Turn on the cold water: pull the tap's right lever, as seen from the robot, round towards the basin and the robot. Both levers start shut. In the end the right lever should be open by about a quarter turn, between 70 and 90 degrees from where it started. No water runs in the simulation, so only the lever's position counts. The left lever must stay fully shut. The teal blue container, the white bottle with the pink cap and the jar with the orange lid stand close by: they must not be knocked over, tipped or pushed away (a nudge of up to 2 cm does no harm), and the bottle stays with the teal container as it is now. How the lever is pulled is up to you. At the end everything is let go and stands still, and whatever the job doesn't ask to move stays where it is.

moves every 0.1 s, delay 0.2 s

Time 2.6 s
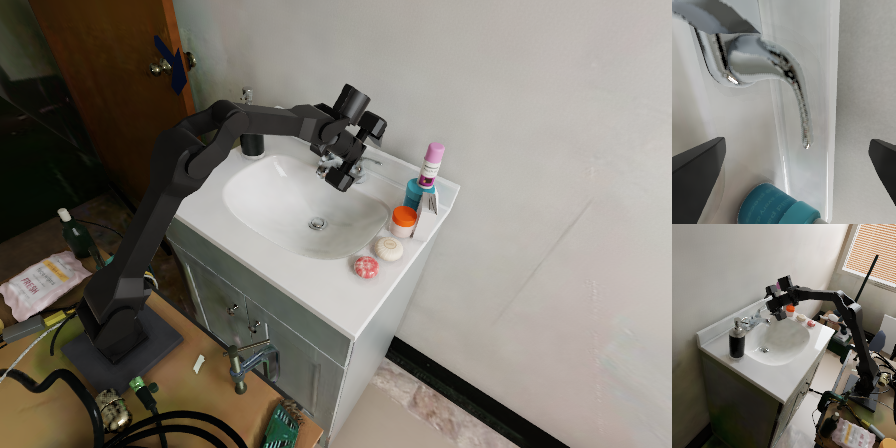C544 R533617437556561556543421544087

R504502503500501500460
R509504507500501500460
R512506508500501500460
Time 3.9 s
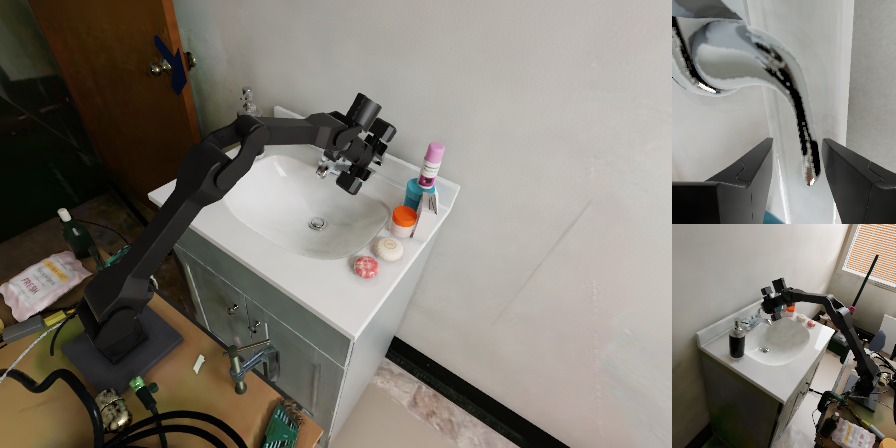C544 R541624442557561555543421543029

R491502490500497500500
R491502491499497500500
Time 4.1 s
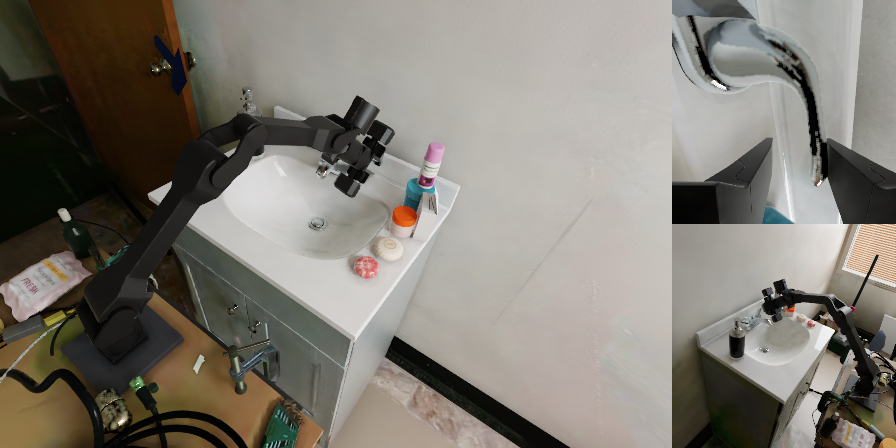C544 R539624441556561556543421544029

R494501494
R493500496
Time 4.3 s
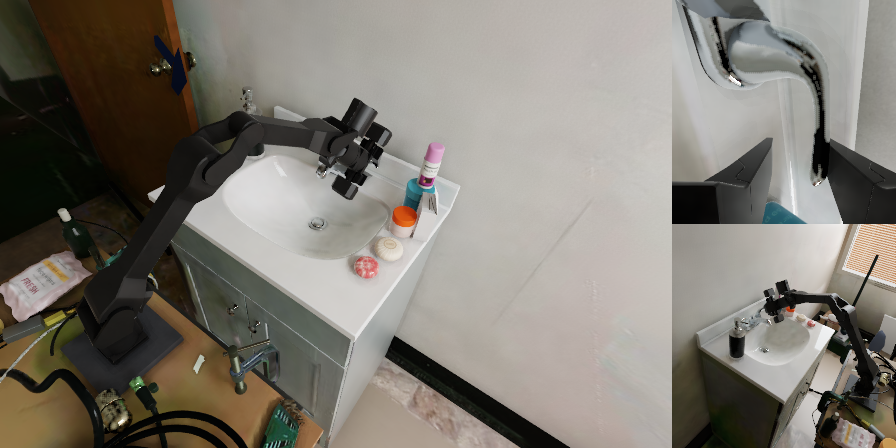C544 R537624439555561557542421544029

R492501496500499500500
R491501496500498500500
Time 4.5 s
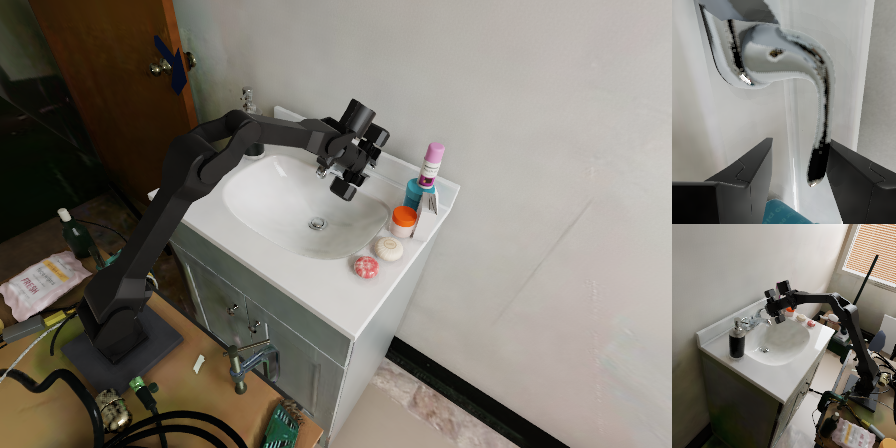C544 R536624438554561557541421546029

R494501497
R495501498
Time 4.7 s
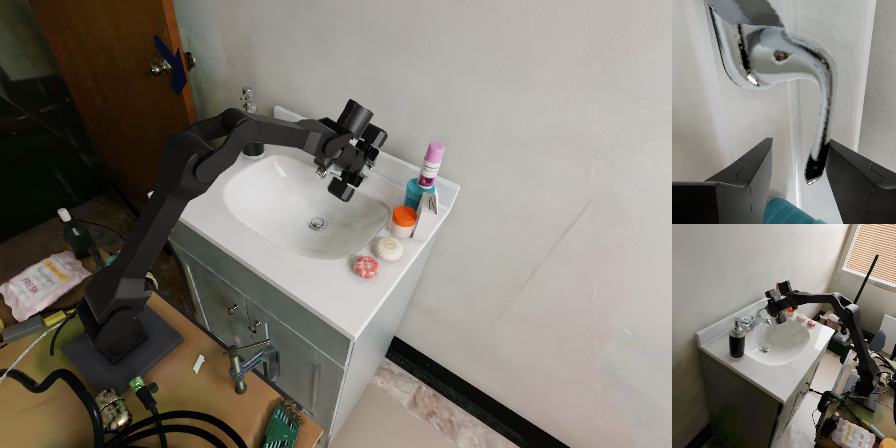C544 R535624437554561558541421546030

R494501499500499500500
R494501499
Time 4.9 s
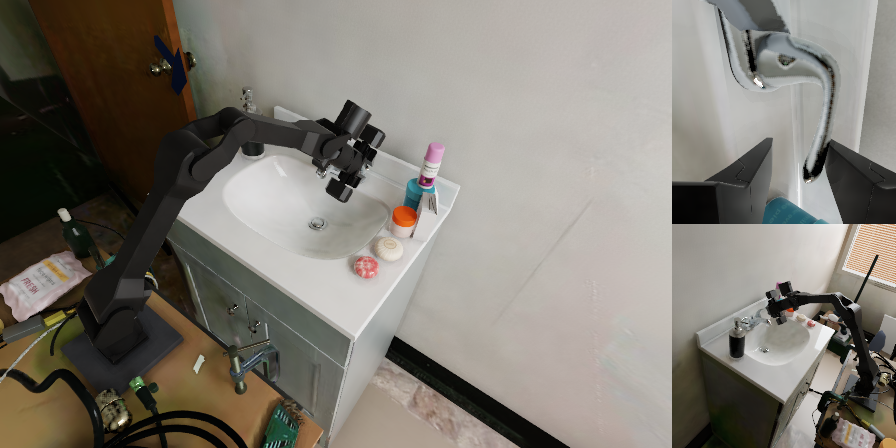C544 R533624436553561558540421546030

R494500499500498500500
R495501500
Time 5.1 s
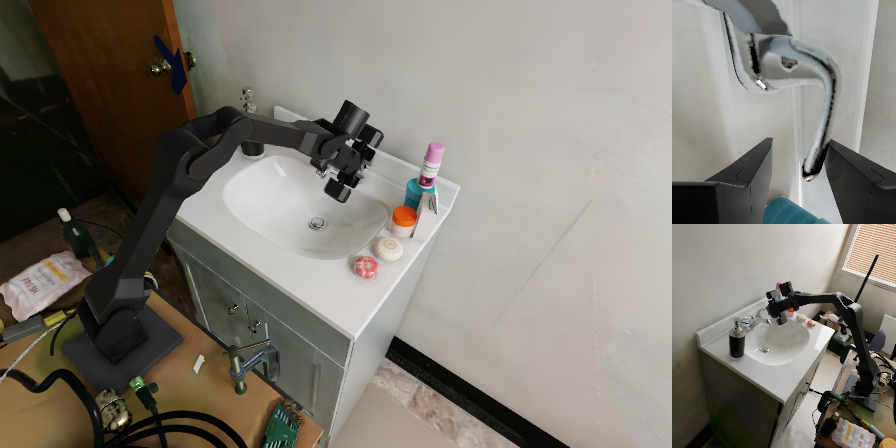C544 R532624436553561559540421546030

R496501500
R495501500
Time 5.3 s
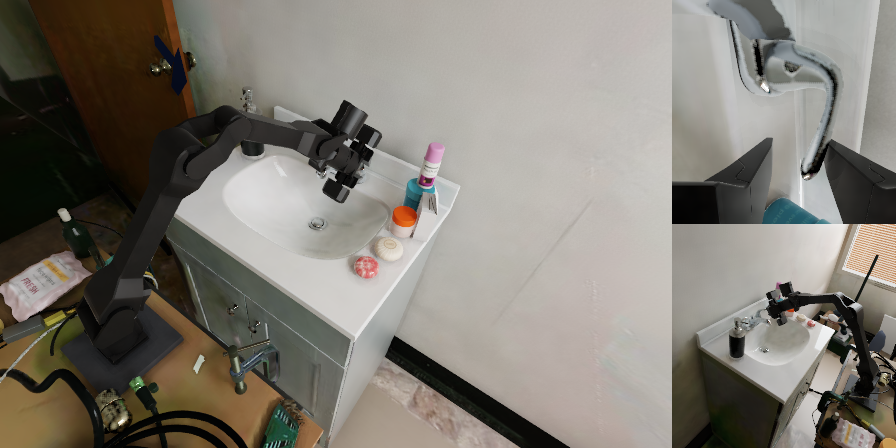C544 R531624436553561559539421546030

R495502501500499500500
R495501501
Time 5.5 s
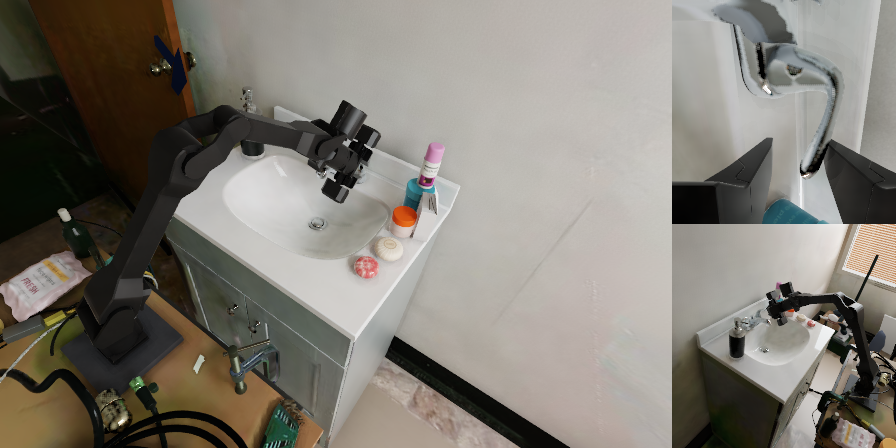C544 R530624436552561560539421547030

R495500501
R495501501500499500500
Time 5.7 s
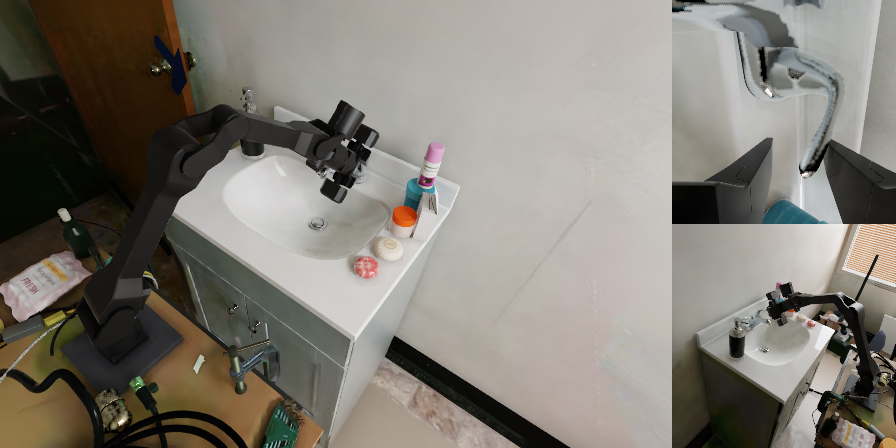C544 R530624436552561560539420547030

R496501501
R496501501500499500500
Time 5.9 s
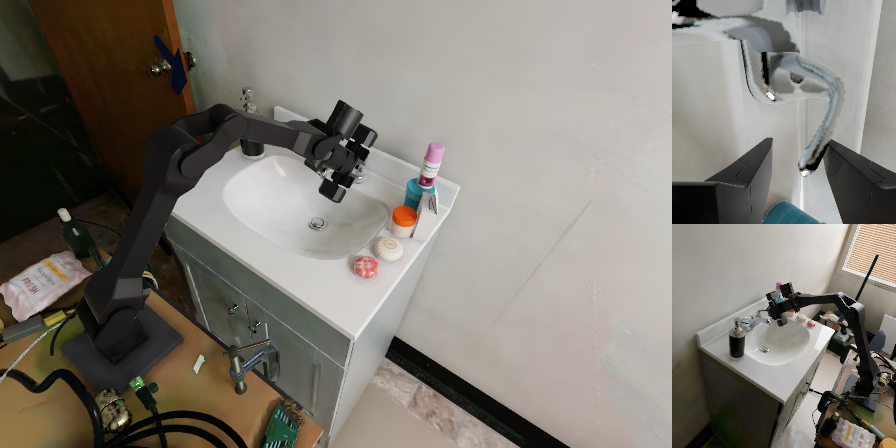C544 R529624436552561560539420547030

R495501502
R495501501499498500500
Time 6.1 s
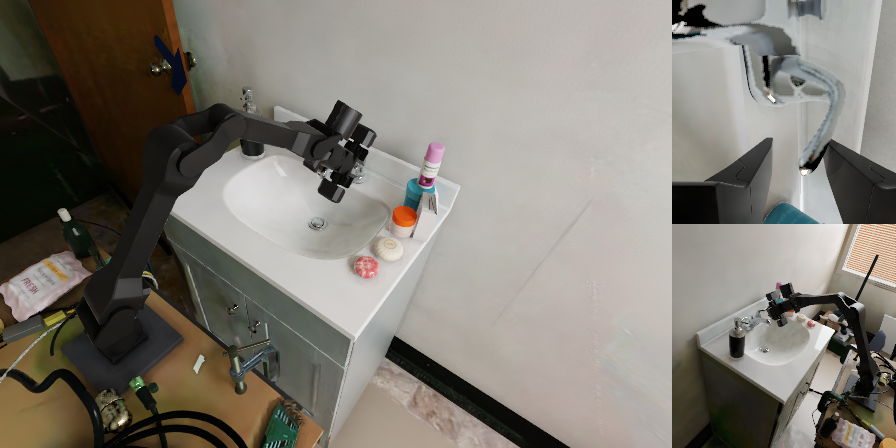C544 R528624436552560561538420547030

R496502501
R498502500
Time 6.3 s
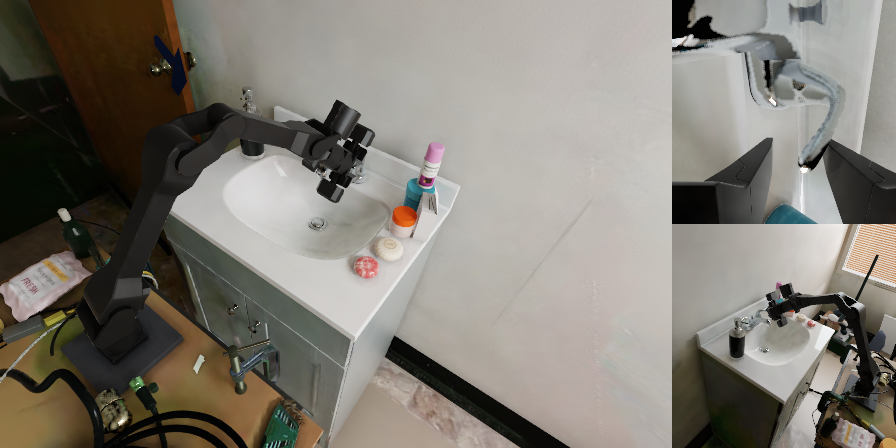C544 R527624436551560561538420547030

hold
hold
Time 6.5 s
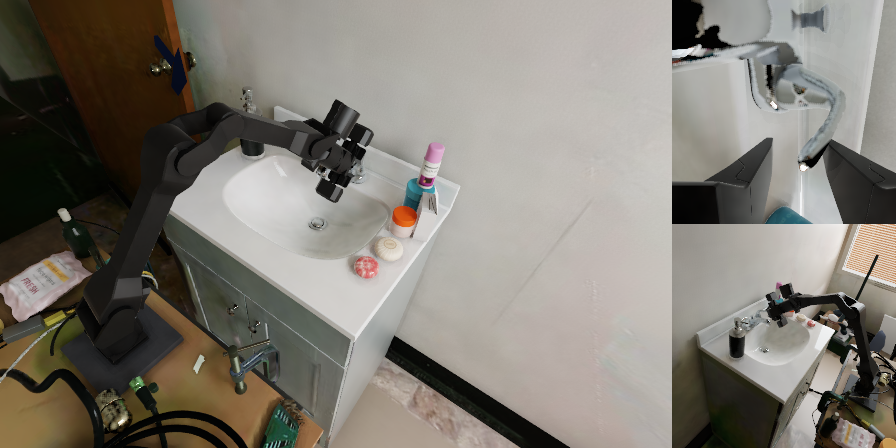C544 R527624437551561561537420548030

hold
hold
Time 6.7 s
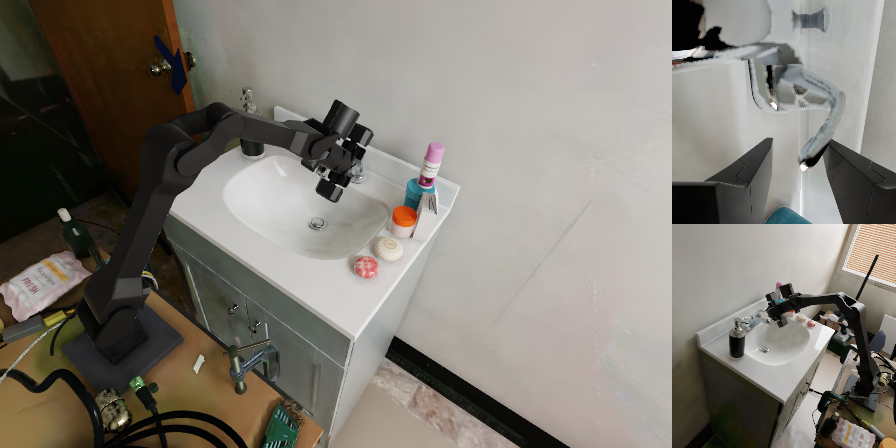C544 R526624437551561561537420548030

R497497497500500501540
R495493494500500501540
R494488492500500500540
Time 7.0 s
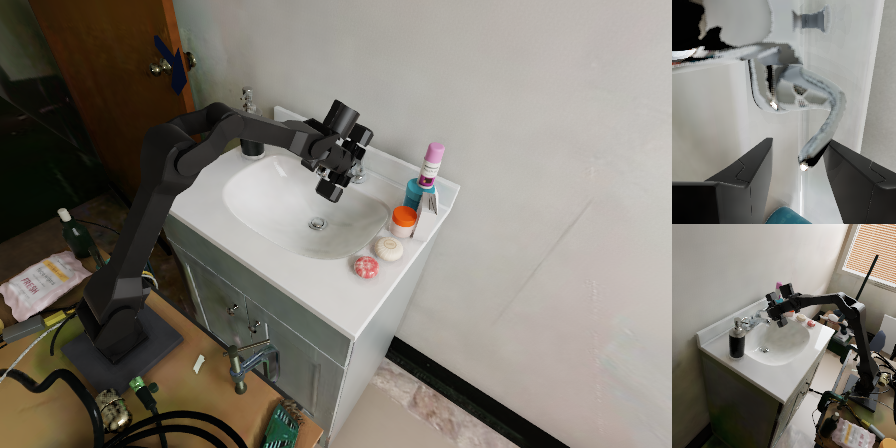C544 R526624436550561561537421548037

R495487491501500499520
R496488491501500500507
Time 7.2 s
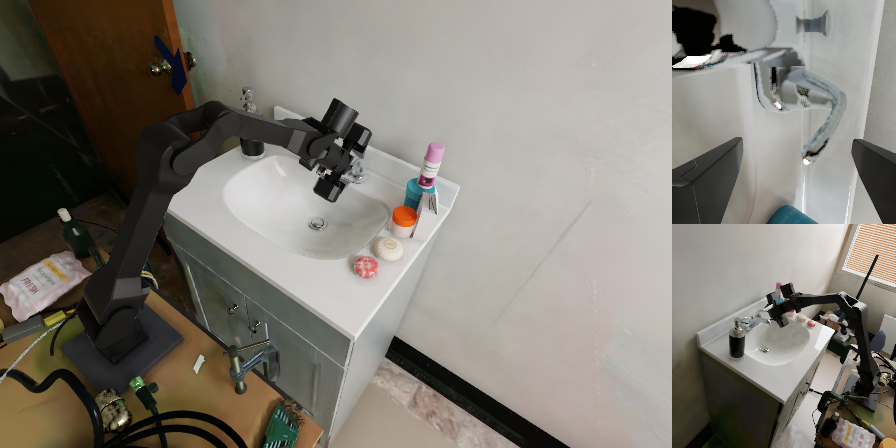C544 R525623435550562561538421548072

R496489492
R496488492
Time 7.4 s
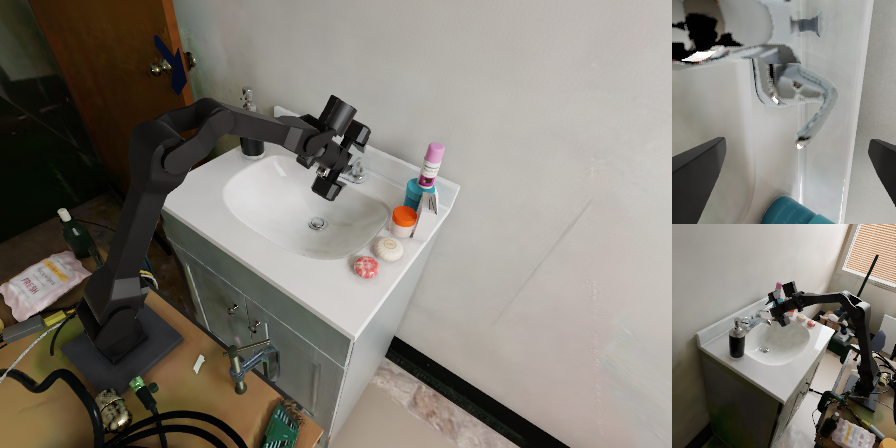C544 R524620433550561561538421548086

R496488492
R496487492
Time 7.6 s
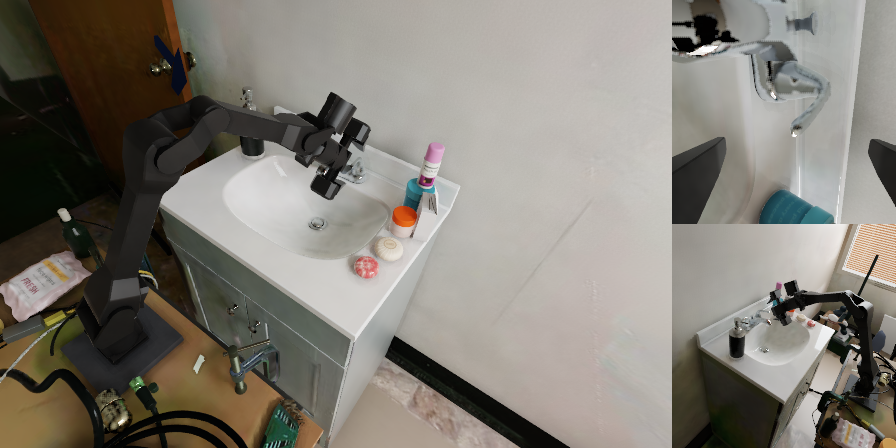C544 R523618432550561562538421548086

R497488492
R498492496
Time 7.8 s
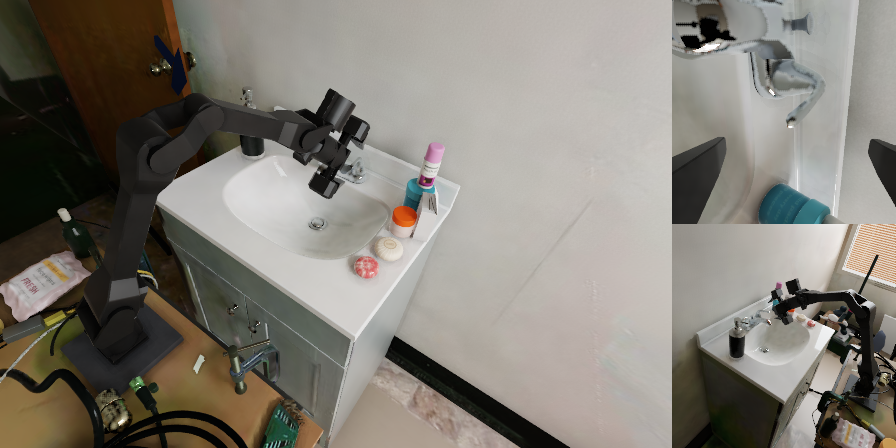C544 R522616430550561562538421548086

R499497499
hold
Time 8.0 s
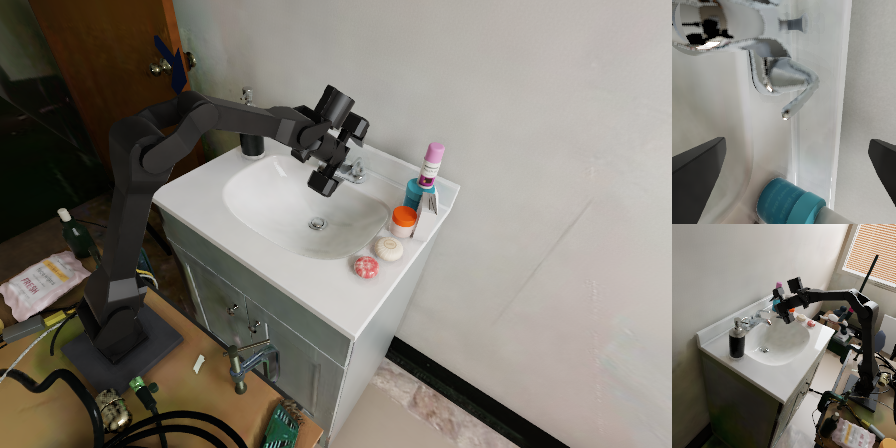C544 R522614429550561562538421547086

hold
hold
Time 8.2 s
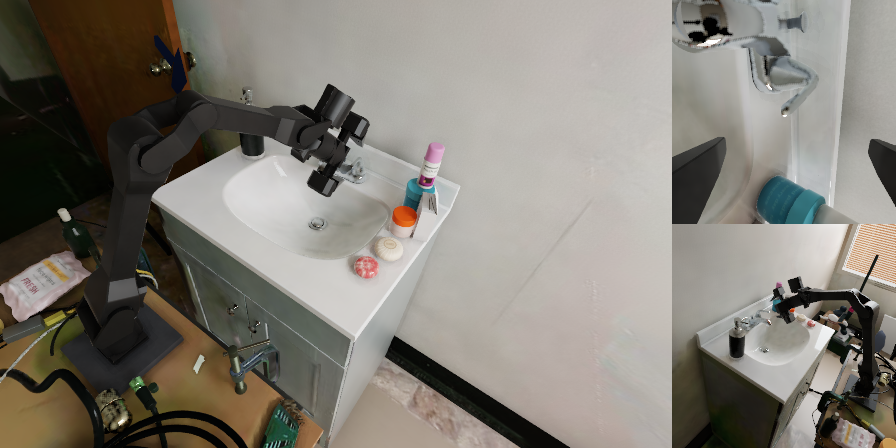C544 R522613429550561562538421548086

hold
hold
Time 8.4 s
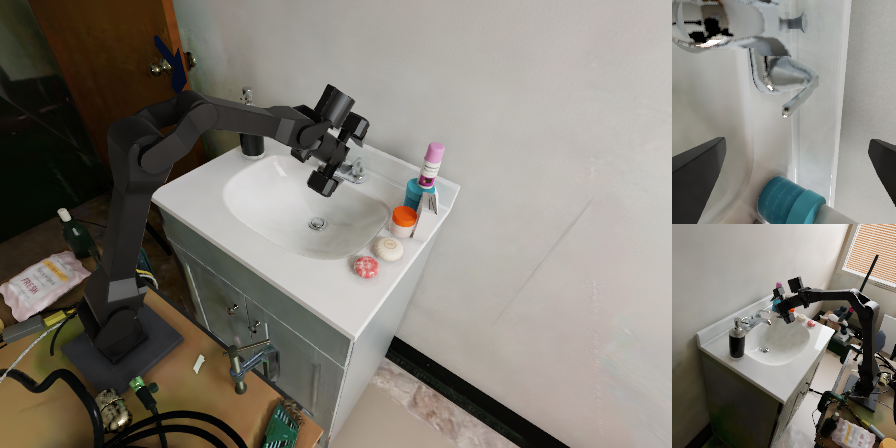C544 R522614429550561562538421548086

hold
hold
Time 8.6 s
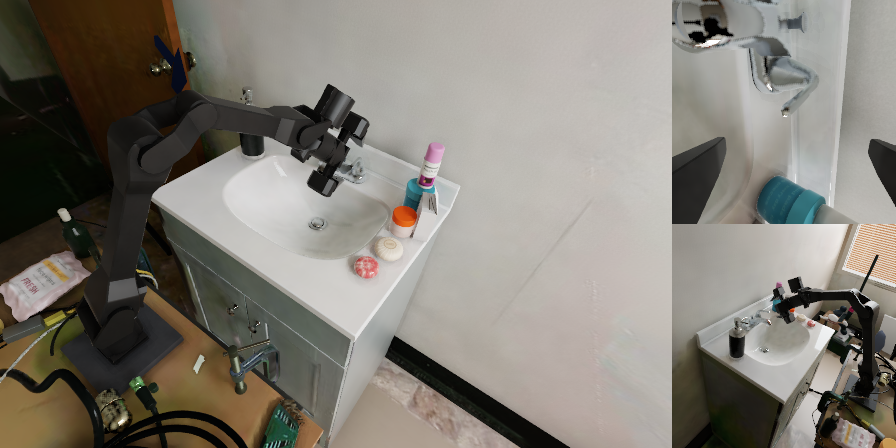C544 R522613429550561562538421548086

hold
hold
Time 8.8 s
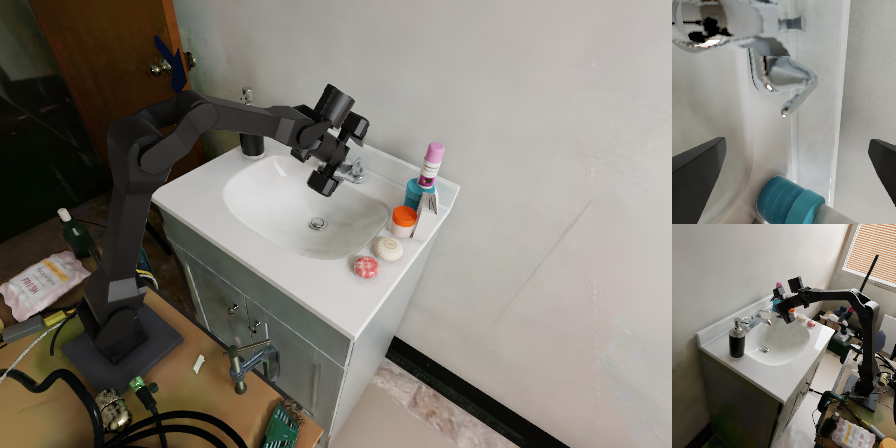C544 R522613429550561562538421547086

hold
hold
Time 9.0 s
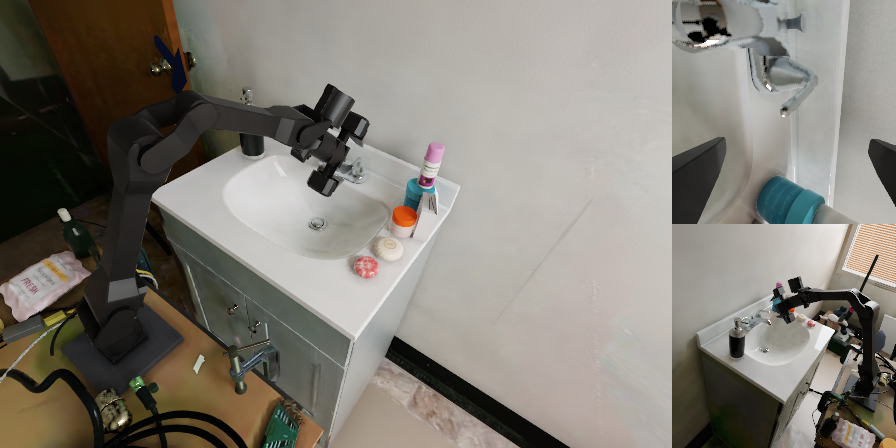C544 R522613429550561562538421547086

hold
hold
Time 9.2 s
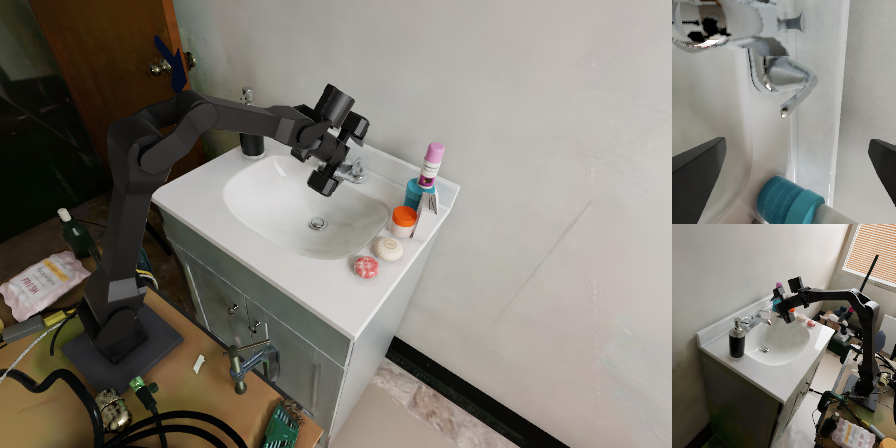C544 R522613429550561562538421547086

done
